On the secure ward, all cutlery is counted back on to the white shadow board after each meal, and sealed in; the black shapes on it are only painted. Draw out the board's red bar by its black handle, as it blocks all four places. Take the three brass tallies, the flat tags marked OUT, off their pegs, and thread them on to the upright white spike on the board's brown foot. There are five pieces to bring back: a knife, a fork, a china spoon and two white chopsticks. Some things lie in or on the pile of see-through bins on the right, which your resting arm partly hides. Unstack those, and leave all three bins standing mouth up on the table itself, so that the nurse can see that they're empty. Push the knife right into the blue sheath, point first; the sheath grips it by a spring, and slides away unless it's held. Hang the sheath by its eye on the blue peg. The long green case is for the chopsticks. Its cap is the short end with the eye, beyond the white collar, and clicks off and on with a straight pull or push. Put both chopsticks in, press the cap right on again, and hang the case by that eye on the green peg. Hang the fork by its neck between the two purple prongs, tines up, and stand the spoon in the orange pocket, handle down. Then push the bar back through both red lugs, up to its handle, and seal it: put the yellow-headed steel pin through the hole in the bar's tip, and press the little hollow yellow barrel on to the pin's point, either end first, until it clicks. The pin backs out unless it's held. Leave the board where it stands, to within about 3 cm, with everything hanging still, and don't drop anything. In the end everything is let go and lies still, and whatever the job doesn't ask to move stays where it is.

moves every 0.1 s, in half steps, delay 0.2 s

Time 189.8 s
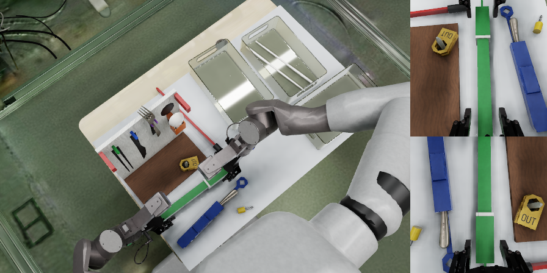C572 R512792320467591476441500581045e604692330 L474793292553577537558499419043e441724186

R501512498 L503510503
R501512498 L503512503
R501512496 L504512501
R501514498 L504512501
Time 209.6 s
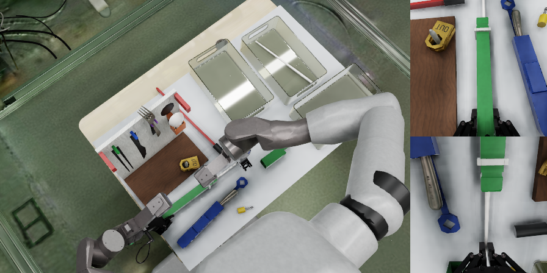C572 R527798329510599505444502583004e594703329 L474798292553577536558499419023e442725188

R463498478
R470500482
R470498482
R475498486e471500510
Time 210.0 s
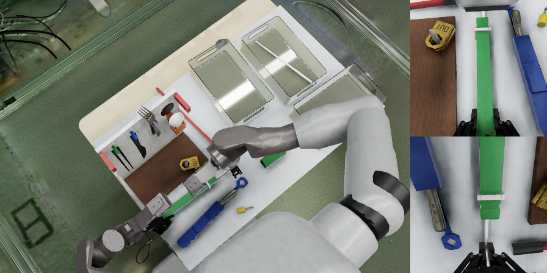C572 R519798323510599504444502583004e588706329 L474798292553577536558499419023e442725188

R486498493e481494512
R488500498
R489500496
R486500493
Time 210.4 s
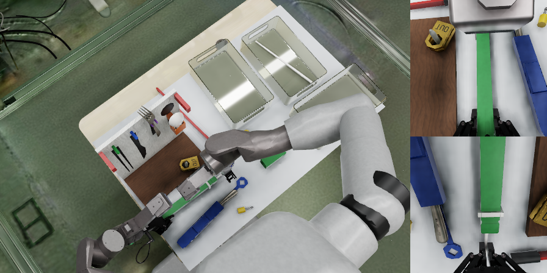C572 R516798321510599504444502583004e584707330 L474798292553577536558499419023e442725188

R487500495
R487502495
R488502493
R493500497
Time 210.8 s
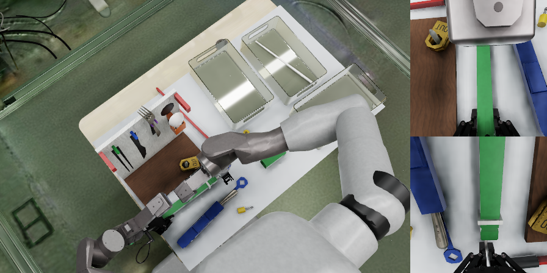C572 R514798320510599504444502583004e582707330 L474798292553577536558499419023e442725188

R496498500
hold
hold
hold
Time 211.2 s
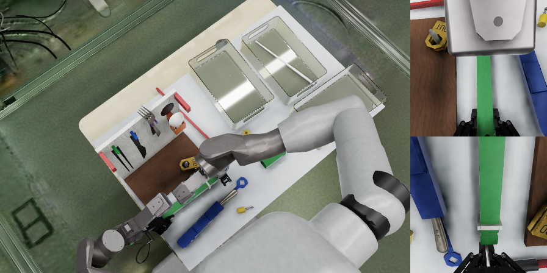C572 R513798319510599504444502583004e581708330 L474798292553577536558499419023e442725188

hold
R500500500500498500522
R500500500500498500522
R500500500500500500517
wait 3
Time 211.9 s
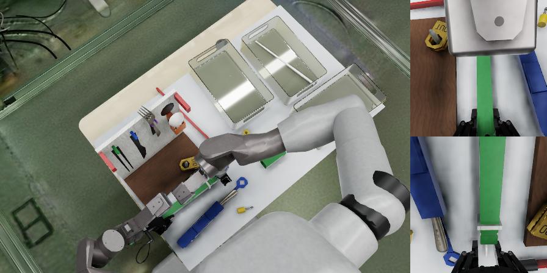C572 R513799319510599504443502582024e581707330 L474798292553577536558499419023e442725188

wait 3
R510474508
R520450516
R534456534497508503500
R547476545492516504500
R560488552492522504500
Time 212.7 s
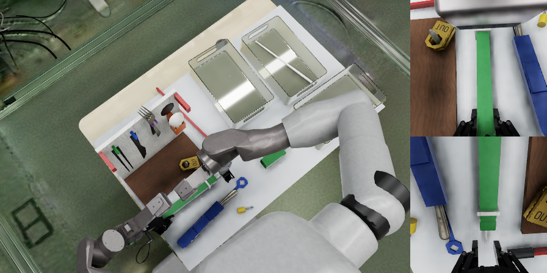C572 R516792322509600503445503583024e586704331 L474798292553577536558499419023e442725188

R538494529495512502500
R538496529495512502500
R544494538492518504500
R558490556492524504500e553462494
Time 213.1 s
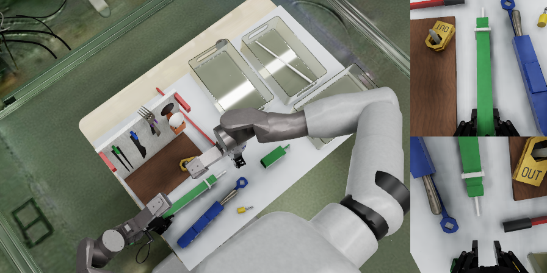C572 R524790329506600497454506589024e596699331 L474798292553577536558499419023e442725188

R540494536495516502500e532472499
R537488539498516499500
R537480544498520499500
R550476559501524498500
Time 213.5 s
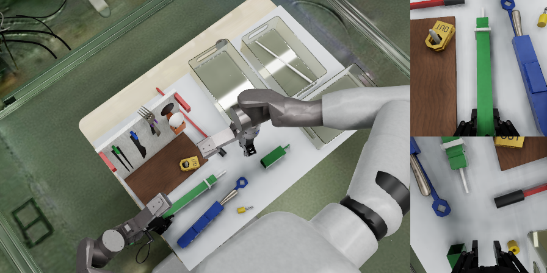C572 R532788337504600491466509594024e604694330 L474798292553577536558499419023e442725188

R533484538501516498500
R531482537501516498500
R536472541499520497500
R535474543501518496500
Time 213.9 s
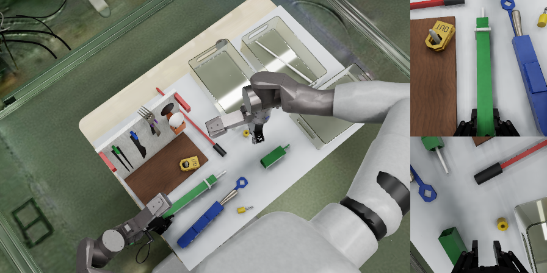C572 R539784345503600491479510597024e608689329 L474798292553577536558499419023e442725188

R526476538503516497500
R525474535501516496500
R534470551502520494500
R538470559504524495500
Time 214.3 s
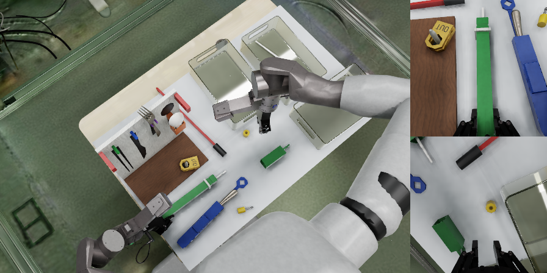C572 R545779353505599491492510599024e610686329 L474798292553577536558499419023e442725188

R537470556504524495500
R539476555502524494500
R541482560500524494500
R541486560500524494500
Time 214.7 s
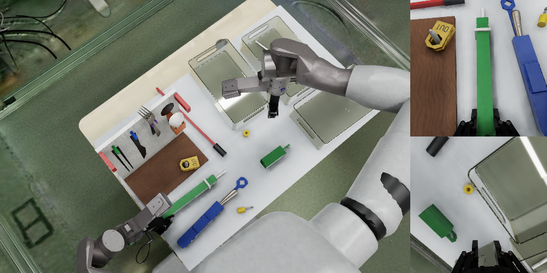C572 R553774363507599491508508599024e611683330 L474798292553577536558499419023e442725188

R536494552500520496500
R530500545497518497500e487490512
R535508549498520495500e484492515
R539510562502524494500
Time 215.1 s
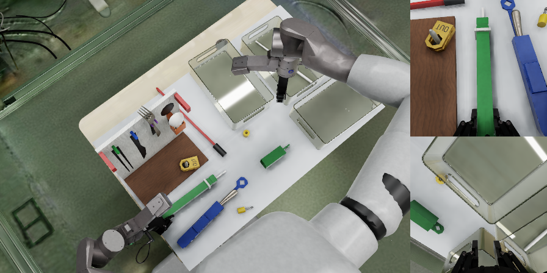C572 R560773374509599488523510597024e610682331 L474798292553577536558499419023e442725188

R525508541501516498500
R525514537503516499500
R531520548505522498500
R536522552506524496500
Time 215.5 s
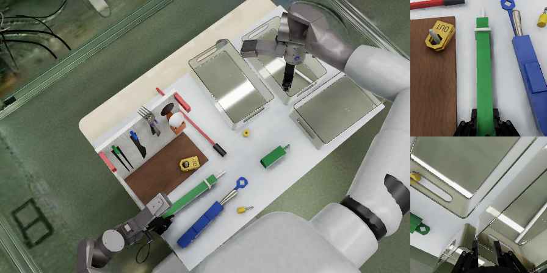C572 R566775383510599488536508593024e606683333 L474798292553577536558499419023e442725188

R533526549506526496500
R532532552510530497500e473514509
R525526541509524499500e480510508
R527528536508520496500
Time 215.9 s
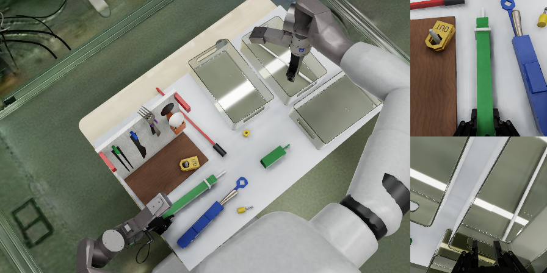C572 R573780394510599492554502584024e602686334 L474798292553577536558499419023e442725188

R521532536508520496500
R521534529507518498500
R512524519504512500500
R509524510503506499500
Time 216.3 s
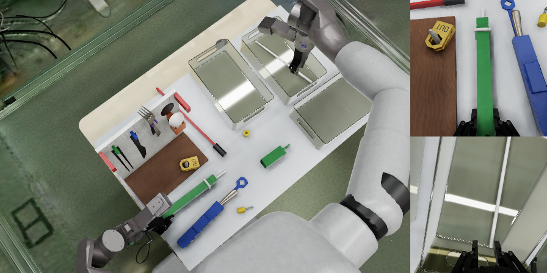C572 R578786402512599496564495576024e597689336 L474798292553577536558499419023e442725188

R502526505
R501526503500502500500
R502520501
R501516503500502500500
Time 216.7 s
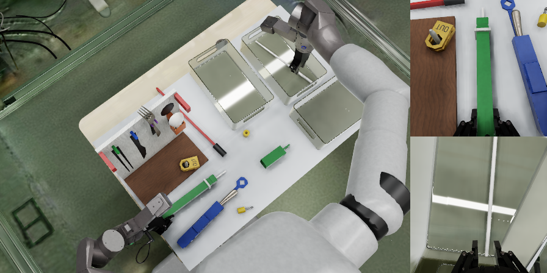C572 R579791403512599497567494574024e594692336 L474798292553577536558499419023e442725188

R501514503
R501514503502502501500
R501514503
R500512500
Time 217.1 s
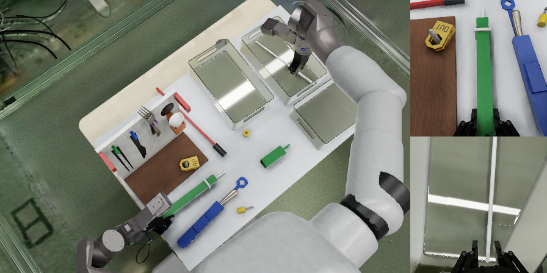C572 R580793404512599498568493573024e591694336 L474798292553577536558499419023e442725188

R500508500
R500502500
hold
hold
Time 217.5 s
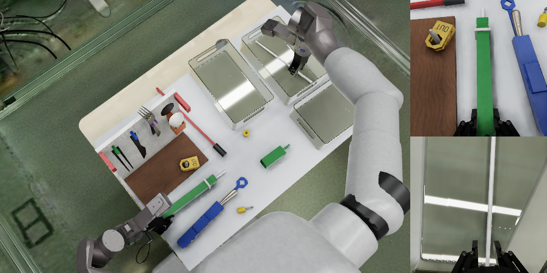C572 R580795404512599497568494573024e590695336 L474798292553577536558499419023e442725188

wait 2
R499504502
R499510504
R497514503
R497514501
R497514501
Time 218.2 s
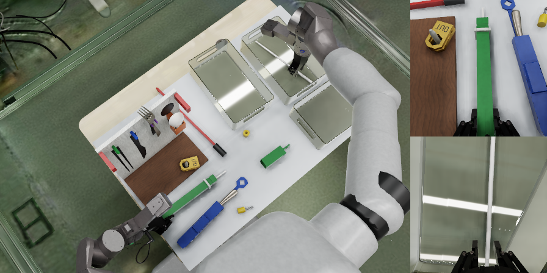C572 R580797404512599498568494573024e589695336 L474798292553577536558499419023e442725188

R499514502
R499508502
hold
R500500500
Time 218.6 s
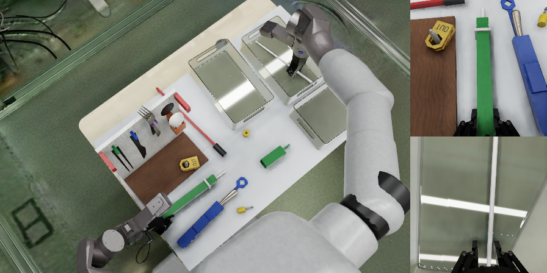C572 R579799405512599498568494573024e586696336 L474798292553577536558499419023e442725188

hold
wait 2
R501504498500500500476
R501508498500500500476
R499508497500500500487
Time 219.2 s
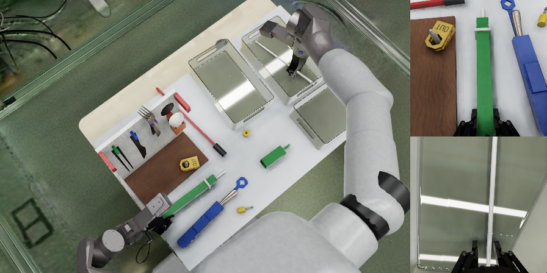C572 R580799405512599498568494573014e586696336 L474798292553577536558499419023e442725188

R499504497
R499504497
R499506497
R499506497
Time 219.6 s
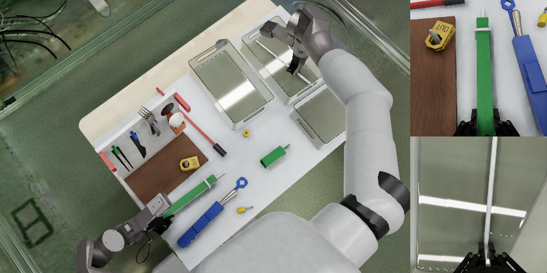C572 R580799405512599498568493573006e586696336 L474798292553577536558499419023e442725188

R499504497
R499504497
R499504497
R499506497500500500514
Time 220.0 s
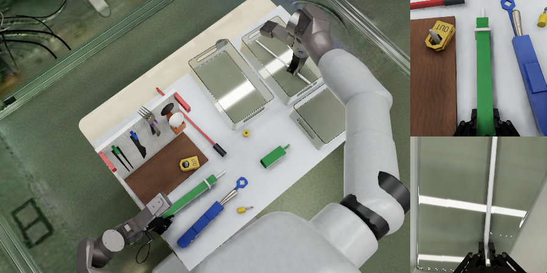C572 R580799405512599498568493573006e586696336 L474798292553577536558499419023e442725188

R499506497500500500507
R500506496
R500504496
R500504496
R499504497
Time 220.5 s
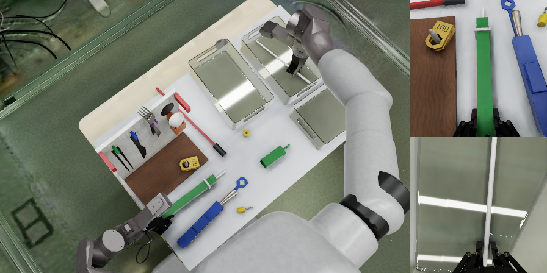C572 R580799405512599498568493573012e586696336 L474798292553577536558499419023e442725188

R499504497
R499502497
R499502497
R499504497
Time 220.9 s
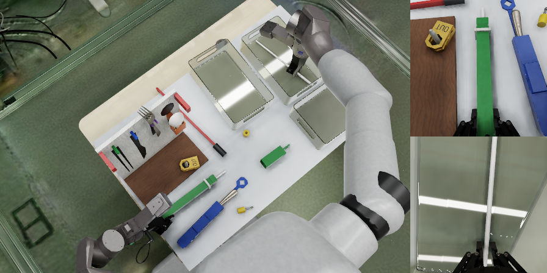C572 R580799405512599498568493573011e586697336 L474798292553577536558499419023e442725188

R499504497499500502489
R499504497499500502489
R501504496498500499495
R501502496498500499495
R501502498500500500496
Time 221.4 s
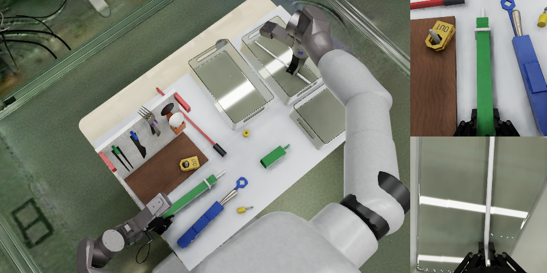C572 R579799405511599498568494573006e586697336 L474798292553577536558499419023e442725188

hold
R501504496
R501502496
R501502498
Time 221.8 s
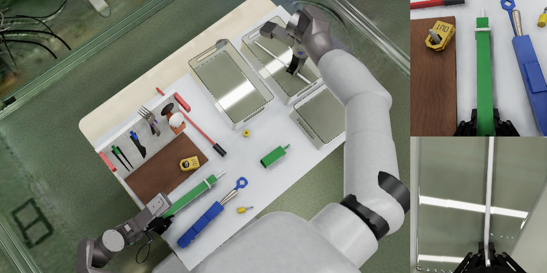C572 R579799405512599498568493573006e586697336 L474798292553577536558499419023e442725188

R501504498
R501502498
hold
hold
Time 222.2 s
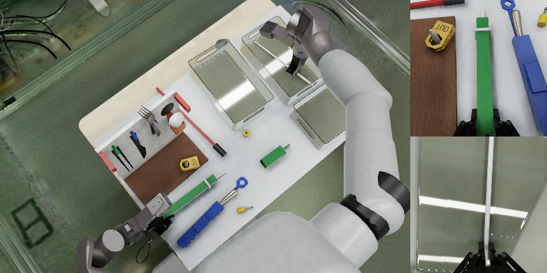C572 R579799405511599498568494573006e588696336 L474798292553577536558499419023e442725188

R499480497506500507495
R499456497512500513496
R506418500515500516496
R506398500515500516496
R503388497513496511496
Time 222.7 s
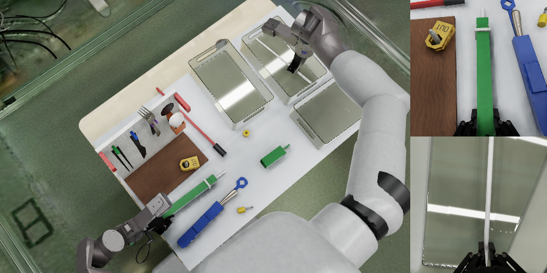C572 R578791404504600504569494572006e599692333 L474798292553577536558499419023e442725188

R500388489510494508496
R485432465506488502496
R478472445501482496496
R470500427497478497496
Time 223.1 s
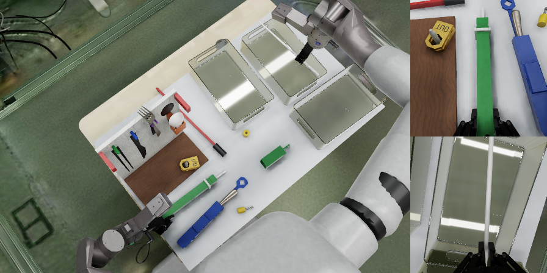C572 R577771402497599512567493574006e614682327 L474798292553577536558499419023e442725188

R470500431500478496496
R472504432500476496496
R470506431498476495496
R471506434498474493496
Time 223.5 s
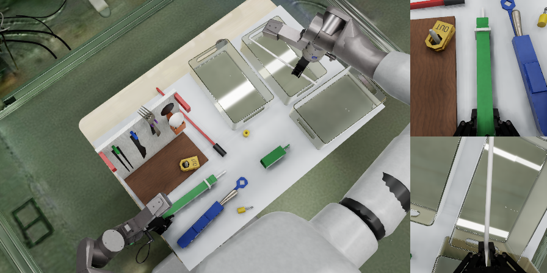C572 R571771388498599511554492584006e619676324 L474798292553577536558499419023e442725188

R468506431498468493496
R478504449500476496496
R480504452497474497496
R477504447498468493496
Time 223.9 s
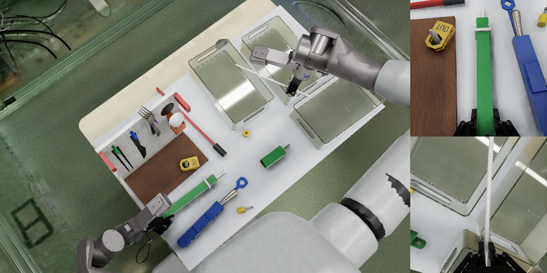C572 R565772376500600510537491592006e621673324 L474798292553577536558499419023e442725188

R469504439498462493496
R470502444498462495496
R472502449498462495496
R474502450498462493496
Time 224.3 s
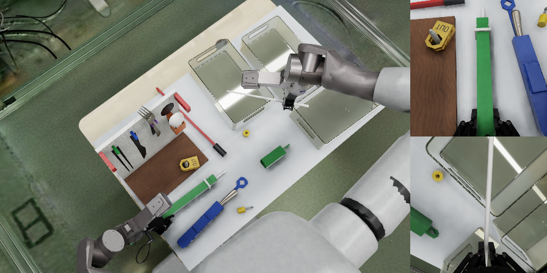C572 R561773365503600509513491599006e621673324 L474798292553577536558499419023e442725188

R471504451498464495496
R471506451498464495496
R472512455500462496496
R472518455498462495496
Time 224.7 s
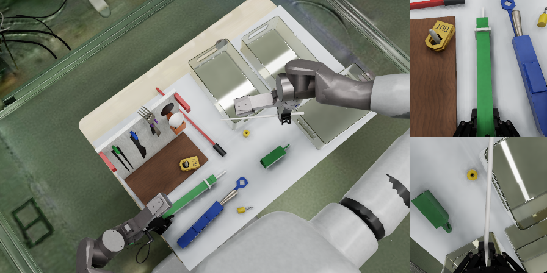C572 R557774356506599509486491599006e620675324 L474798292553577536558499419023e442725188

R478532462497462497496
R478544468499462497496
R487556478499468497496
R490558488498474499496
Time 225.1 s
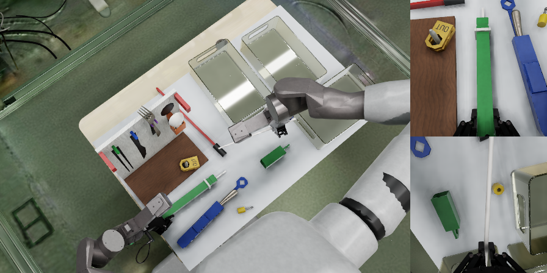C572 R552780349506599511459492591006e618679325 L474798292553577536558499419023e442725188

R497552497500480500496
R500540496498486499496
R496530494498494499496
R491524495500498500496
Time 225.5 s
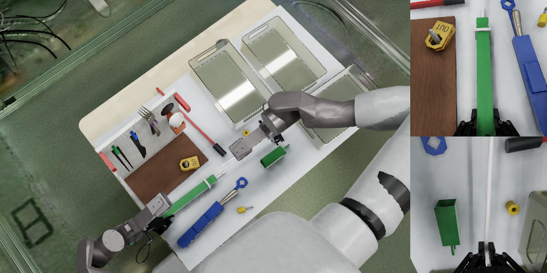C572 R550790347504599511445493583006e616684325 L474798292553577536558499419023e442725188

R490522492500498500496
R494518493
R495514496501498498496
R496514499
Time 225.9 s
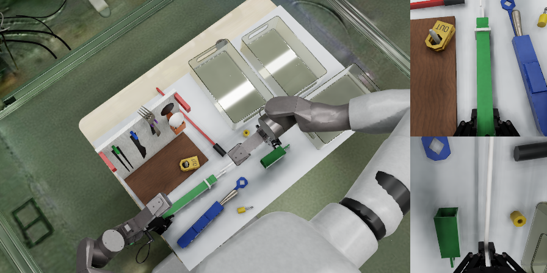C572 R549794345504599511443493582006e614687325 L474798292553577536558499419023e442725188

R495514496
R494512500500498500496
R496510500
R499504502
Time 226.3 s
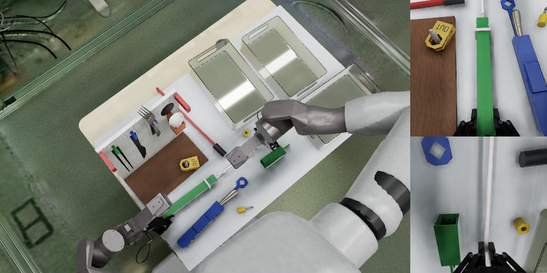C572 R548797344505599511442494581006e613689325 L474798292553577536558499419023e442725188

hold
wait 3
R492500499
R482500496502500501496
R475500486
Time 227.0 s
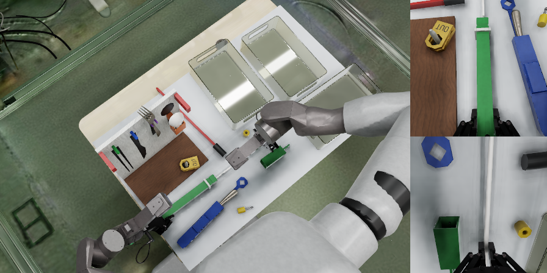C572 R547797344505599511442494581006e612690325 L474798292553577536558499419023e442725188

R473500481
R461500473
R454500468
R441498459
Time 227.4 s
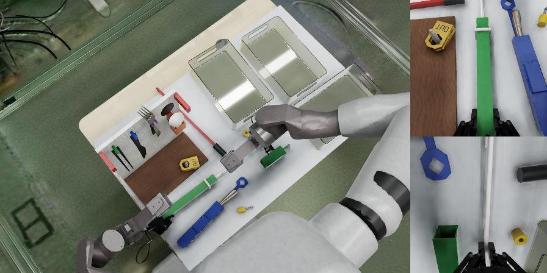C572 R543797342505599512442493581006e609694326 L474798292553577536558499419023e442725188

R436498455
R455498471
R457498471
R449500464
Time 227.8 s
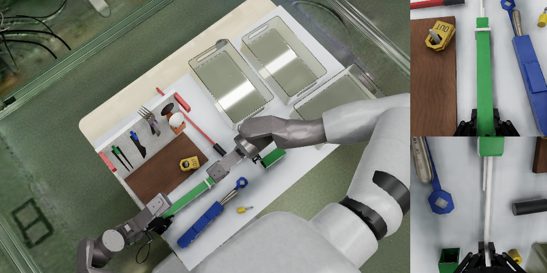C572 R532797334504599512442493581006e602700327 L474798292553577536558499419023e442725188

R458500469e472530494
R461500473e472526494
R460500470
R459500467
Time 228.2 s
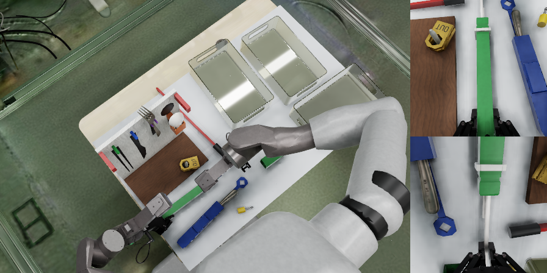C572 R525797330505599512442493581006e596705327 L474798292553577536558499419023e442725188

R465500478
R472502483
R474500484
R480500486
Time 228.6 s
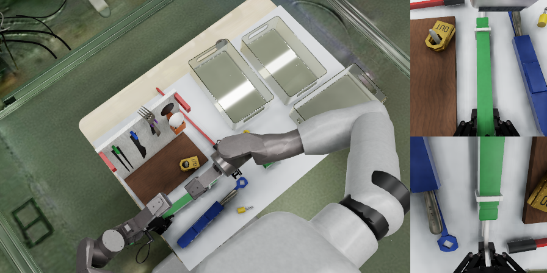C572 R518797324504599512442493581006e591708326 L474798292553577536558499419023e442725188

R483500489
R486502491
R488502493
R488502491
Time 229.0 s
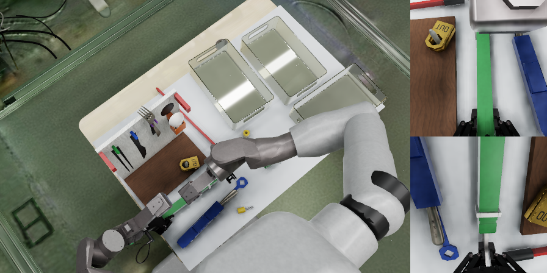C572 R515797322504599512442493581006e587710326 L474798292553577536558499419023e442725188

R488502491
R490502492
R495500496
hold
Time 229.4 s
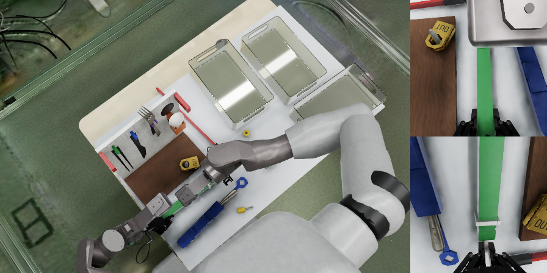C572 R512798320504599512442493581006e585711326 L474798292553577536558499419023e442725188

hold
hold
R500500500500500500540
R500500500500500500540
R500500500500500500533
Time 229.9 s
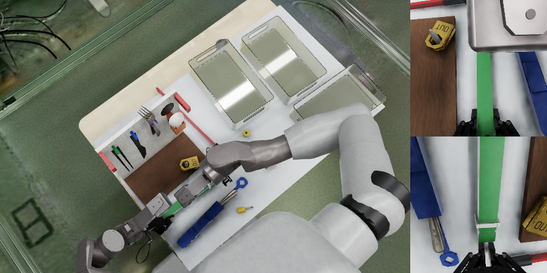C572 R512798320504599512442493581013e585711326 L474798292553577536558499419023e442725188

R500500500500500500513
hold
hold
hold
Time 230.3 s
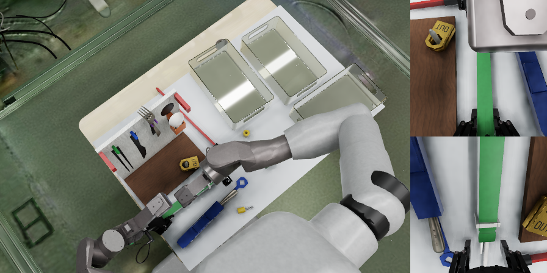C572 R512798320504599512442493581045e585710327 L474798292553577536558499419023e442725188

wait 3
R509478505
R517456513
R538462525498508506500
R557480530494516511500
R564496524493518508500
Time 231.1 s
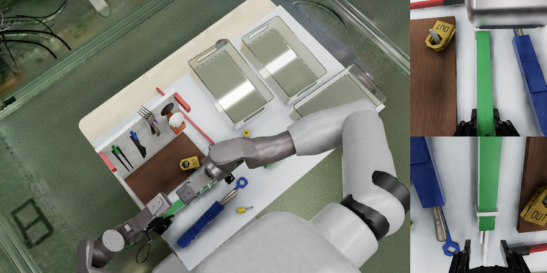C572 R515792322503599511443492582045e590707327 L474798292553577536558499419023e442725188

R566498516490512505500
R570496513486510503500
R565498516491508501500
R553496511491504501500
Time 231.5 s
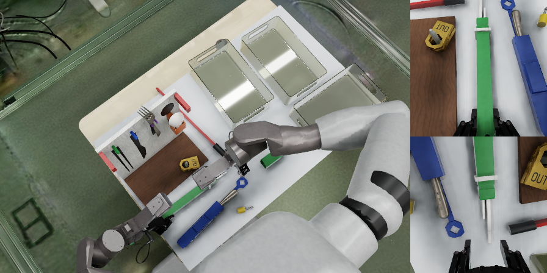C572 R528791326499600503452497587045e604701324 L474798292553577536558499419023e442725188

R548492503489500500500
R560486512491498501500
R568482513491496501500
R552488511
